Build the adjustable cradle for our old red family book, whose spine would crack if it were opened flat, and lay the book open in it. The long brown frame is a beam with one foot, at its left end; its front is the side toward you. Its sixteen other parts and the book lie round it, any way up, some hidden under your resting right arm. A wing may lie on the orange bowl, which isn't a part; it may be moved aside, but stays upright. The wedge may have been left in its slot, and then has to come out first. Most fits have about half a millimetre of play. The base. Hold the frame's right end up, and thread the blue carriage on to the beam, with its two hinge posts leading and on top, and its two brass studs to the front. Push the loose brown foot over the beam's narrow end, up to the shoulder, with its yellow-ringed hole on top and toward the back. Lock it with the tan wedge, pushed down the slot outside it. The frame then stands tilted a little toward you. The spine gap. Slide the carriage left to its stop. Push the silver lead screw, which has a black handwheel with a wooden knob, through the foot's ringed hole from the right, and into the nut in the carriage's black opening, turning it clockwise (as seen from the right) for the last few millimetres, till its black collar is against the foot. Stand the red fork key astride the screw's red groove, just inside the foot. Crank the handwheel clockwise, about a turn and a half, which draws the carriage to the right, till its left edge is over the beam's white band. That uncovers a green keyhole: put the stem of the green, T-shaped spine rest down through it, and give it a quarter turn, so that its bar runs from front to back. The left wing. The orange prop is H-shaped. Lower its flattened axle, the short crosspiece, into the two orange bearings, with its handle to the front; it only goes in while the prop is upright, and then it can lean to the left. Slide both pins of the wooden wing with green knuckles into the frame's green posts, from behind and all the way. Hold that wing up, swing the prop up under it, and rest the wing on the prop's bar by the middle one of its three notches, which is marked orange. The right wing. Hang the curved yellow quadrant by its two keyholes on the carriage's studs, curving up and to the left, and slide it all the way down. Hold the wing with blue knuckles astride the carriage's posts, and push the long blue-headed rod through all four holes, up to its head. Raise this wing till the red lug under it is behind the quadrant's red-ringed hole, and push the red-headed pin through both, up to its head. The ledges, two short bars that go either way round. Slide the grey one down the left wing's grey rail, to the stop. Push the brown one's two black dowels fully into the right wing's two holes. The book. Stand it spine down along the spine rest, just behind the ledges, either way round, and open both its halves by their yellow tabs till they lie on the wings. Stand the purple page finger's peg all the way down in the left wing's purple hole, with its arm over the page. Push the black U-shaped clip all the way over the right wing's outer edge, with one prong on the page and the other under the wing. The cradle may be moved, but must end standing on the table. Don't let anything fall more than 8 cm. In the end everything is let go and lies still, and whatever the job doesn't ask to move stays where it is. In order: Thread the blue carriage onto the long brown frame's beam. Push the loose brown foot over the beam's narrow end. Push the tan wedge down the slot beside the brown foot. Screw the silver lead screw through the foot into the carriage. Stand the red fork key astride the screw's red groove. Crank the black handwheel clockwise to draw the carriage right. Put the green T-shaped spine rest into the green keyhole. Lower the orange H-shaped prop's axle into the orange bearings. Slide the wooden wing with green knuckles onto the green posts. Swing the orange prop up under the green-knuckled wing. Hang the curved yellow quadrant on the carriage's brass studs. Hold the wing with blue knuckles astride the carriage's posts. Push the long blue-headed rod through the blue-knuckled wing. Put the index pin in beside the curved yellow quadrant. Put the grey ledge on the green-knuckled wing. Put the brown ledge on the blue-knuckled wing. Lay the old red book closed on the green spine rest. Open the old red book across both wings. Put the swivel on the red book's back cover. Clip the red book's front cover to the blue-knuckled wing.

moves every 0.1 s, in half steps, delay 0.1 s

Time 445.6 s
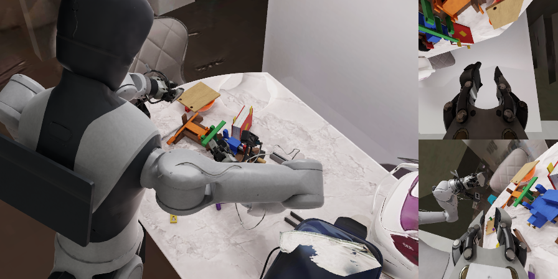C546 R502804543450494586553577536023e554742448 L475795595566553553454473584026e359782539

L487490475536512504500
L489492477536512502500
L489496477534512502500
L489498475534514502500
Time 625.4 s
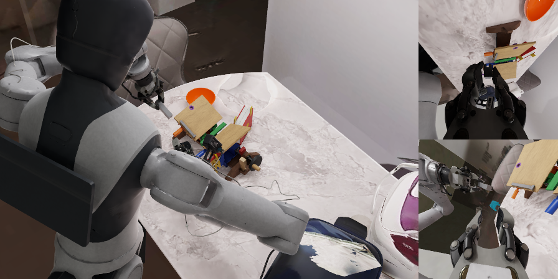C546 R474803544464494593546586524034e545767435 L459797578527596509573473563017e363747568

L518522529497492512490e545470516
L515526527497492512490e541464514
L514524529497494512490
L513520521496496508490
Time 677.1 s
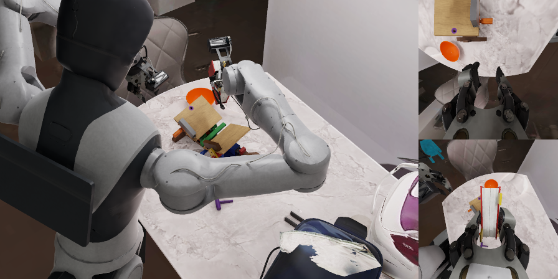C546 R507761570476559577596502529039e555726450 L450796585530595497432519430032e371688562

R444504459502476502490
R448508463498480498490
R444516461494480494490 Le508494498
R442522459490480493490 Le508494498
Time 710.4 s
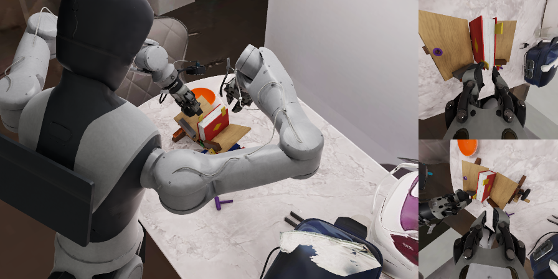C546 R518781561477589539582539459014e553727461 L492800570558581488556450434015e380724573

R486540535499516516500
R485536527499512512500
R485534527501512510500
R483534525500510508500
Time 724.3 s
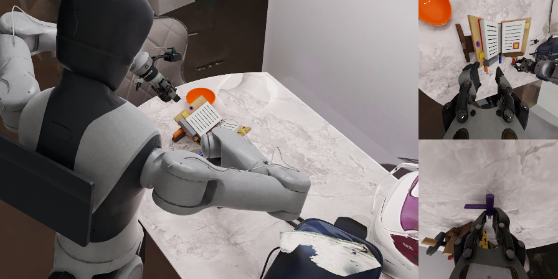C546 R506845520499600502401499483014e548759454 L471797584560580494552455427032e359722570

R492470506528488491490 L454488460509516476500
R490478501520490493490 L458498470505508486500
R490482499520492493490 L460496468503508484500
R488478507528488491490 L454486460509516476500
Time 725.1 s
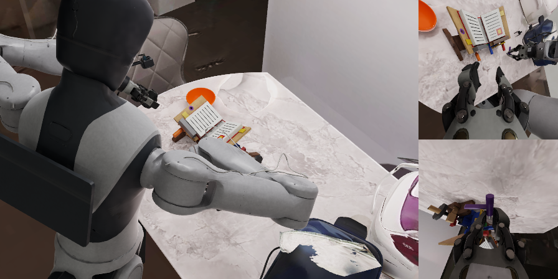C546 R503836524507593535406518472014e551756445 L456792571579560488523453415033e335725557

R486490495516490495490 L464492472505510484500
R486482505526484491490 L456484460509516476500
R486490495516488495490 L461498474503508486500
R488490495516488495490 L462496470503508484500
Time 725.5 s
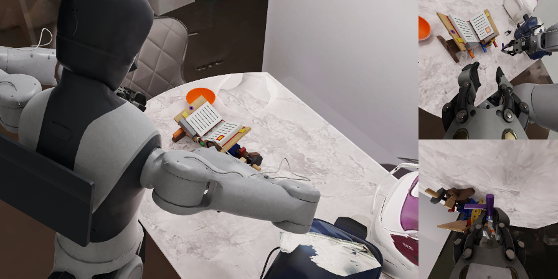C546 R500832525508586550410527467014e551755441 L448789565586549484509455411033e325726548

R486482505526484491490 L452488458509514476500
R488492495516488495490 L460498472503508486500
R486492493514486495490 L462496472503508486500
R486482503522480491490 L454486460509514476500
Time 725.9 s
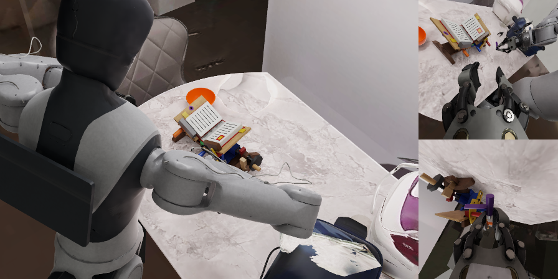C546 R498828526507578563415537463014e552754437 L440786558590537479496459409033e320725541

R488492497514486493490 L462498472503508486500
R488494497514486493490e497506478 L471498473503508486500
R482484503522480491490e497504472 L468490464507514478500
R480482499523476489490 L490504470501508490500
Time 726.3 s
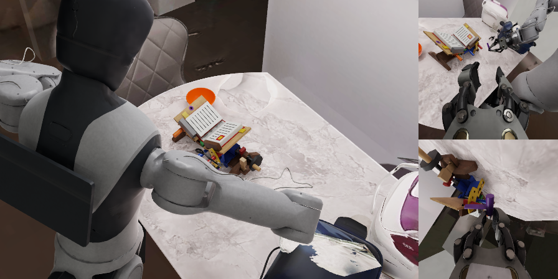C546 R495824527503567574423549459014e551754433 L434783551593525472481466408033e317724536

R480484499523474487490 L521514485
R480486499521474487490 L521506487
R482488501519474485490 L505504490
R484488503519474483490 L500502496
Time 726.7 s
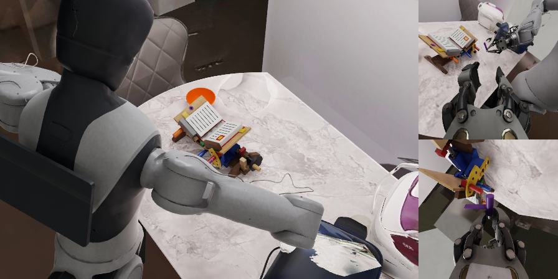C546 R490819529493552585436563456014e551753429 L435784549593523471479467408033e318725538

R484486505519474483490 L500502496
R484486505519474483490 L500502496
R484486507519474481490 L500502496
R484486507517474479490 L500502496
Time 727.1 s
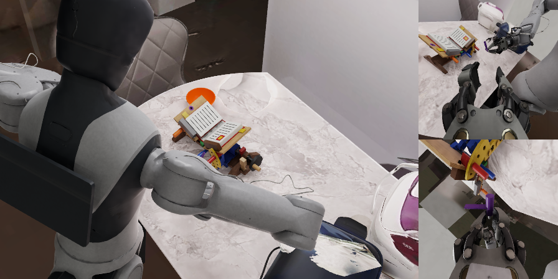C546 R486815530481540590454577456014e551752427 L435784549593523471479467408033e318725538

R482484507517474479490 L500502496
R482484509519476477490
R480486509519476477490
R476486509517476477490
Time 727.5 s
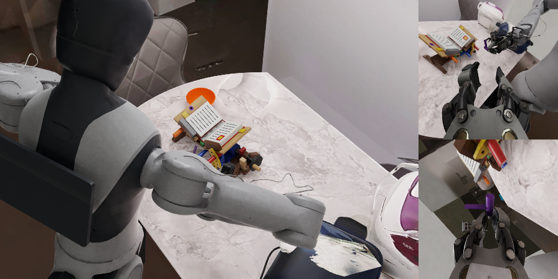C546 R481811531470532590476589461014e552751428 L435785548593523470479466408033e318725538

R478484509517476475490
R476484509517476473490e498504504
R477484511517478473490e498508504
R477482511519480475490
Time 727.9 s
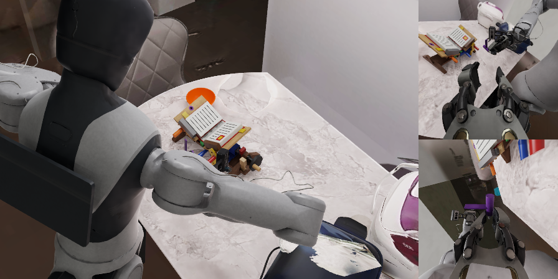C546 R476807533460527587500595470014e552751429 L435785548593523470479466408033e318725538

R474484509519480475490
R475484511521482475490
R475482511521482473490
R475484511521482473490
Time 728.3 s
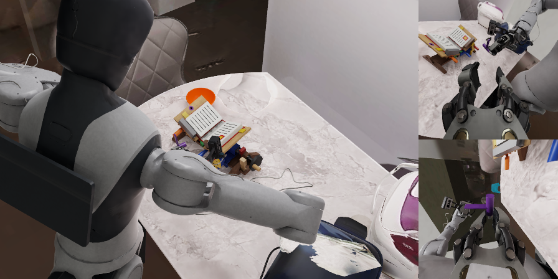C546 R470803534452523585521597486014e552752432 L435785548593523470479466408033e318725538

R475480511523482475490
R472484509523482477490
R472486509523480477490
R475488511525480477490
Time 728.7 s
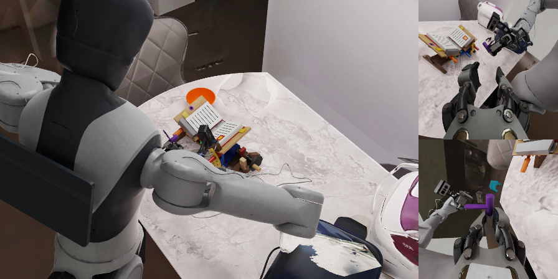C546 R465799536445518581539592507014e552752436 L435785548593523470479466408033e318725538

R475486511525480477490
R472488509525480479490
R475486511525478481490e497512520
R475490511523476483490e495512520
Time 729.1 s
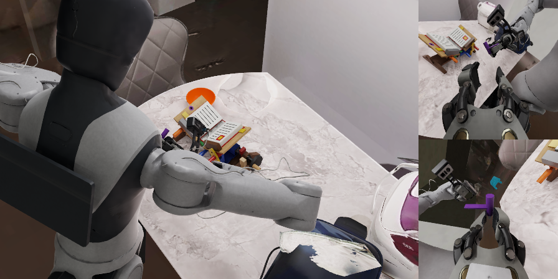C546 R459796538435513575551581530014e552752441 L435785548593523470479466408033e318725538

R477490513525478483490
R475492511523476483490
R475490513523474483490
R475492513523472485490
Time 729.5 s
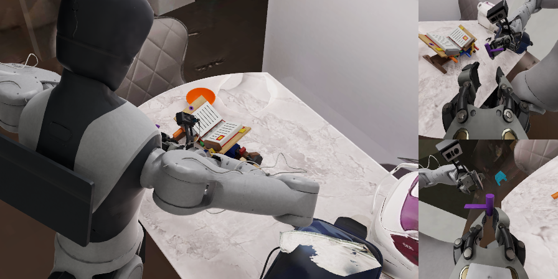C546 R454794539424510564552567552014e552753446 L435785548593523470479466408033e318725538

R475494513521472485490
R477496515519470483490
R477494513517470483490
R479498515517470483490
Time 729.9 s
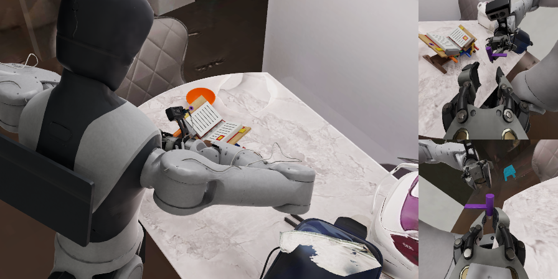C546 R448793540413510547545553572014e550753455 L435785548593523470479466408033e318725538

R477500513515468483490
R487500513509482489490
R489498511508484492490e489502527
R486502507505478490490e488502533
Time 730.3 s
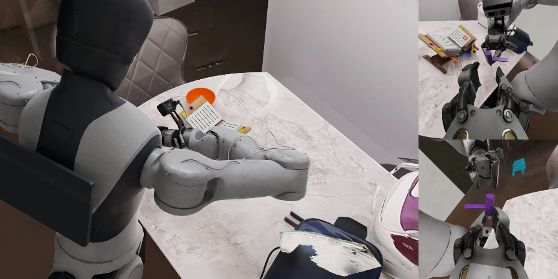C546 R445793541406516532535543583014e549751463 L435785548593523470479466408033e318725538

R485502511505480490490
R490500509504490494490
R492500508504490494490
R490504507505484490490
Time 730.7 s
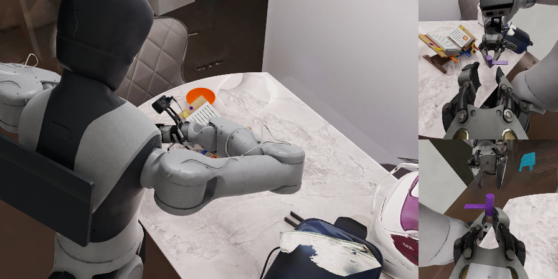C546 R442794541404520521527538588014e546751469 L435785548593523470479466408033e318725538

R488504509505482488490
R488502507505484490490
R494500506502492496490
R498502504
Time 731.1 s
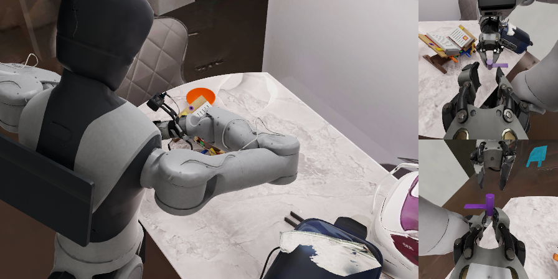C546 R440794542404526511520534592014e544749474 L435785548593523470479466408033e318725538

hold
hold
hold
L510500495
L518502491500502504500
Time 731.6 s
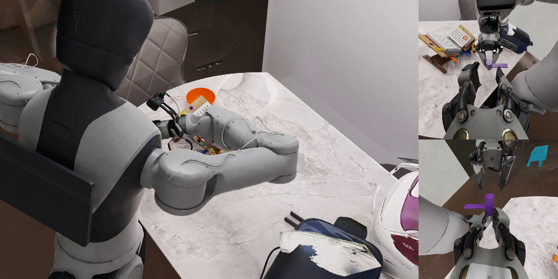C546 R440794543404526511520534592014e544749475 L435785548593523471479466408033e318725538

L513502489
L514498495
L514500499
L514500497
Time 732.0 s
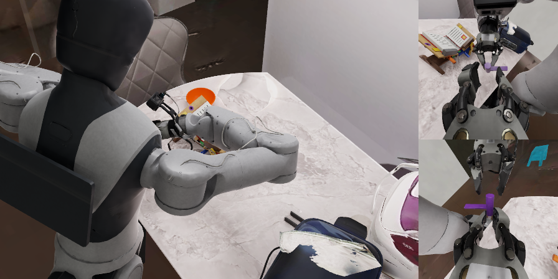C546 R440795543404526511520534592014e544749475 L438785547592524470479466408033e319725540

L514502497
L514502495
L512502495
L508502496
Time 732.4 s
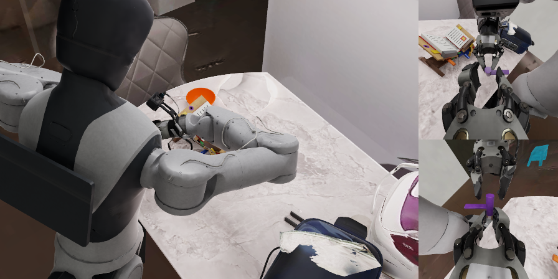C546 R440795543404526511520534592014e544749475 L441786546592524470479466408033e320726542

hold
hold
hold
hold
L500500500500500500467
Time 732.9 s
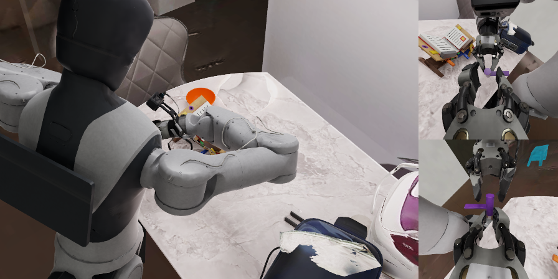C546 R440795543404526511520534592014e544749475 L442786546592524469479466408033e321726543

L500500500500500500467
L500500500500500500480
L500500500500500500487
L500500500500500500487
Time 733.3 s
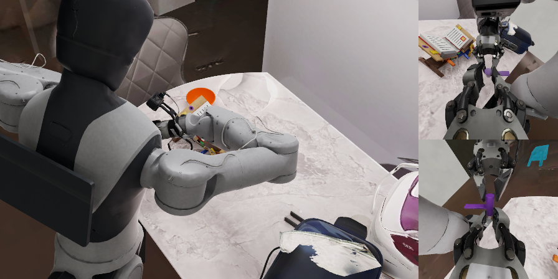C546 R440795542404526511519534592014e544749475 L442786546592524470479466408014e321726543

L500500500500500500487
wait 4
R500500500500500500520
R500500500500500500520
R500500500500500500516
hold
hold
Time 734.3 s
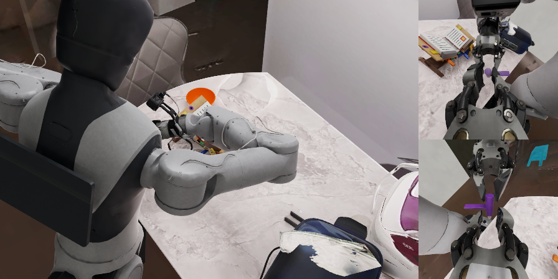C546 R440795543404526511520534592032e544749475 L442786546592524470479466408014e321726542

hold
R524494495 L499494512510490505490
R548486490 L499490524523480511490
R566486503486508507500 L510484532527476511490
R569490514475514513500 L522488533527476513490
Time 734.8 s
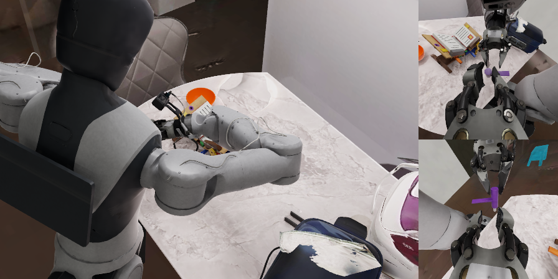C546 R446793542404525511520537591032e546747473 L442786549593532482490474404014e318725539

R569500524471518514500 L534492534527478513490
R563502525471518516500 L542494536527480511490
R559502525471516516500e503508488 L550500535527480511490
R557504525471516516500e503510486 L554502535527480513490
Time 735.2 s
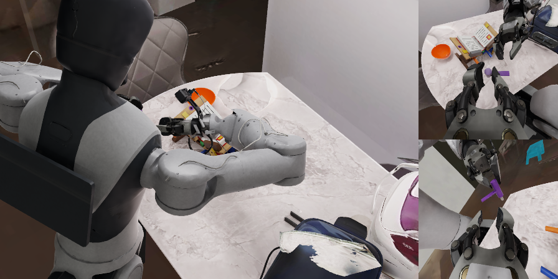C546 R459791546403517517524558578032e548745470 L449786558590543506510494401014e320725542

R557500525471518518500 L558502533527482513490
R557504523469518516500 L562502535527482513490
R557504523471516514500 L564506535527482511490
R555502523473516513500e503520482 L564506535527482511490e596532569
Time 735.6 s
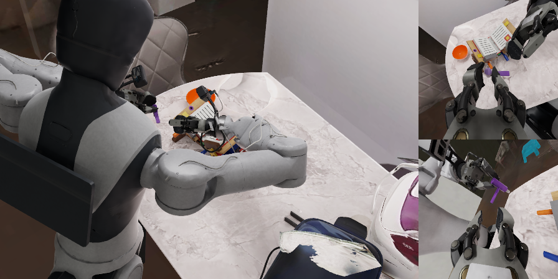C546 R470791552404509526524577560032e548746468 L459788567582548530526515405014e333728556

R537502516482510509500e501530478 L543506522514488507490e564528539
R533500514485512511500 L545506520512490505490
R537500516479514513500 L552512537518484509490
R539502514481512511500 L553508527516488507490
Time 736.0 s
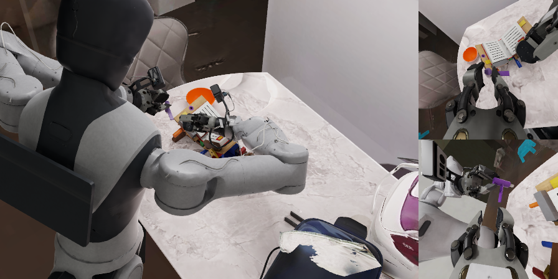C546 R478790555406506533522587545032e548749466 L469790573575549545535529411014e350733566

R537506512482510509500e499522486 L553510527516488507490
R537504514481510511500e499524484 L560514535518486509490e591532517
R539498518481514513500 L566514533518486509490e593538509
R541502518479514513500 L562520535514486505490
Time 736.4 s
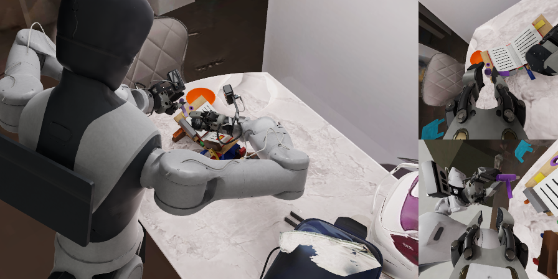C546 R485790559408504540517594530032e548751464 L480793579566547559541542419014e369737571

R545502518477514513500 L562524535512488505490
R539502516480512509500 L546522532510488503490
R543500518479512511500 L521526523504494502490
R551500521473516515500e499512490 L497534522
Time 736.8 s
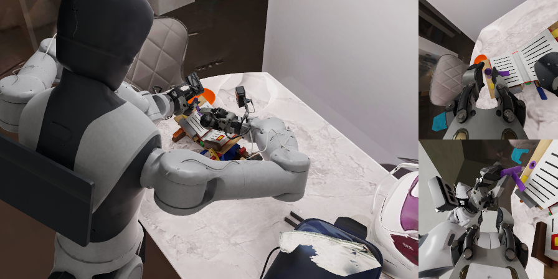C546 R493790562412503547511599513032e549751463 L491798585560544567545550426014e382745570

R559500525471518518500e499512490 L493520516e477542487
R559500523471518518500 L495506510e479542485
R553502523473516515500 L498500506
R545498520479514513500 L496500506
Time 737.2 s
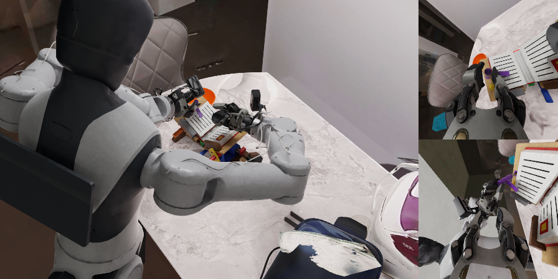C546 R504790568418504557498600490032e549752462 L490801587560544567545550426014e380752568

R537496516482512509500 L498498506
R520496509492506504500 L498498506e487530487
R520496509494506504500 L498498506e485538483
R520498509490506505500 L494502506
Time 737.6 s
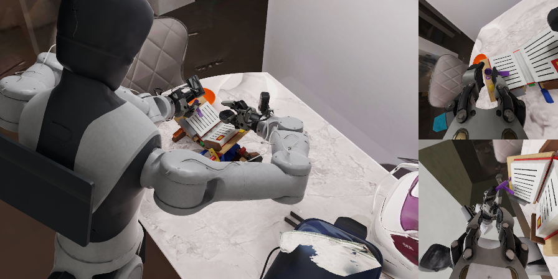C546 R510790570421506561491598480032e549752462 L491801587560544567545551426014e379755567

R518498509492506504500 L498500506
R517498509494506504500 L498498506
R514500507492504504500 L498498506e489528485
R514498507492504504500 L500496504e487534481
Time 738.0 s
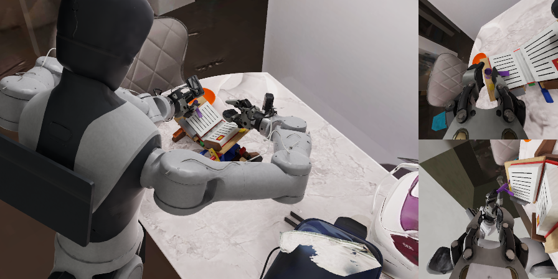C546 R513790572423507564487596474032e549752462 L490801587560544567545551426014e378757565

R514496507494504502500 L496502504
R510496505496504502500
R506498506e498508496 L500498504
R504498502 L500496504e496510494
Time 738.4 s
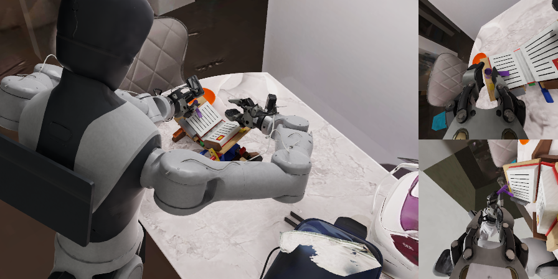C546 R515790573424508565485594470032e549751462 L490801587559545567545550426014e377761563

L500496504e496510494
R502504500 L498498504
L500498504
L500498504
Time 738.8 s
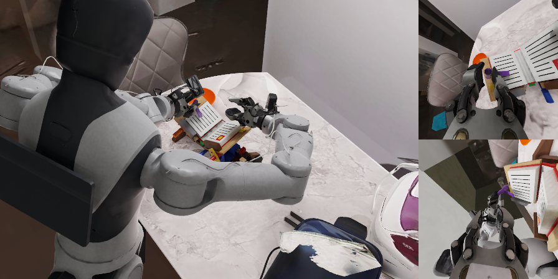C546 R516790573425508565484594470032e549752462 L490801587559544567546550426014e376763562

L500498504
L498498504
L498498504
hold
L500498504
L500498504
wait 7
L498504500502500500490
L496506500
L496510500
L498510502e493524484
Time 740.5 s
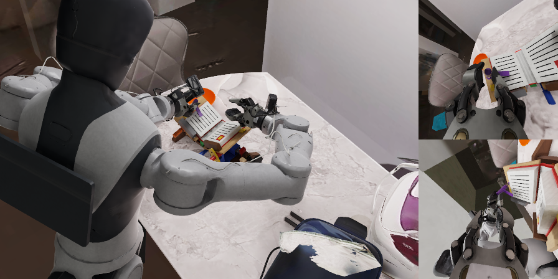C546 R516790573425508565484594470032e549752462 L490801588559543568546551427014e376763562

L496510502e493528482
L494510500
L496508500
L496508502
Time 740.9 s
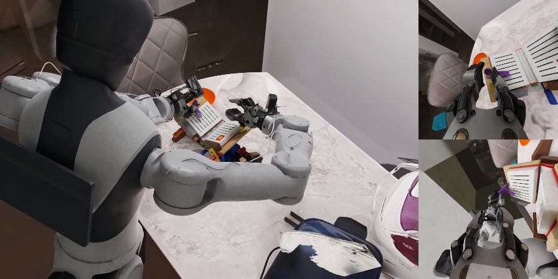C546 R516790573425508565484594470032e549752462 L490803588559544568546551427014e375766560

L496508502
L494510504e495520484
L496508504e495520486
L494508502
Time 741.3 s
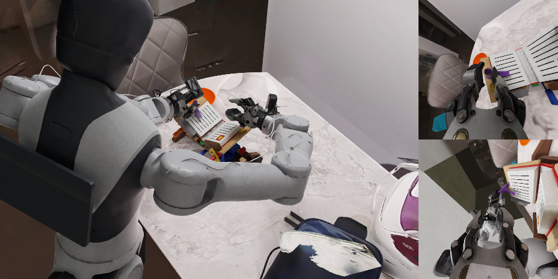C546 R516790573425508565484594470032e549752462 L489803588560543568545551427014e374768559

hold
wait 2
L496506500
L494508502498498502490
L494510504
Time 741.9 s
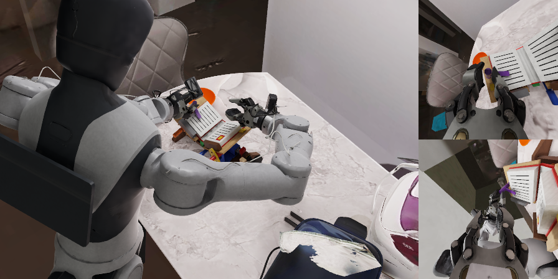C546 R516790573425508565484594470032e549752462 L489804589559543568546551427014e374769558

L494512504
L494512506e495514488
L494512506e493516486
L494512504
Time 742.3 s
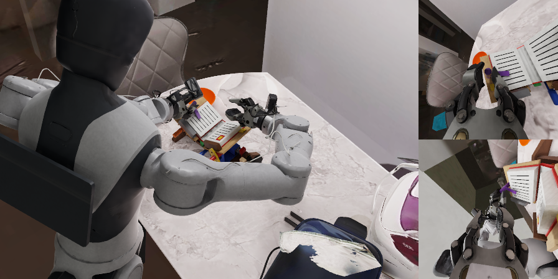C546 R516790573425508565484594470032e549752462 L489805589559544568546551427014e373770557

L494512504
L494512504
L496510504
L494510504
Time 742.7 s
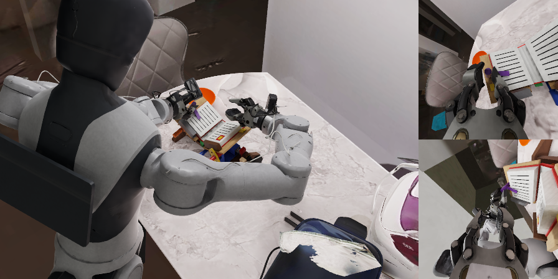C546 R516790573425508565484594470032e549752462 L488806590559544568546551427014e373771556

L494510504
L494510504
L494510502e496508492
L494510502e496508492
